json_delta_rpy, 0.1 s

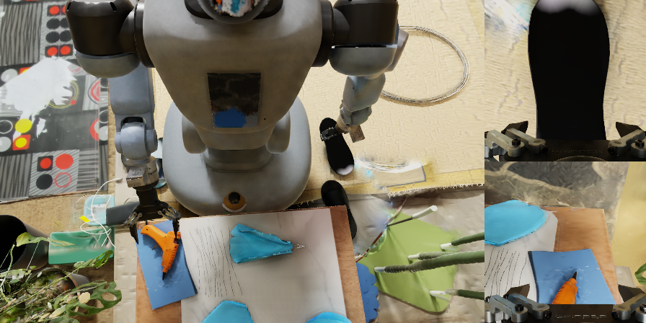R 287 -222 458, 79 9 -61, 11 -99 0, 103. L -181 413 61, -8 0 -100, 31 -95 -2, 103. Camera 369 5 1441, -31 1 -95, 1 100 1

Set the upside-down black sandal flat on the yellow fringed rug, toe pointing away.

{"left": {"position": {"x": 0.2, "y": 0.0, "z": -3.2}}}
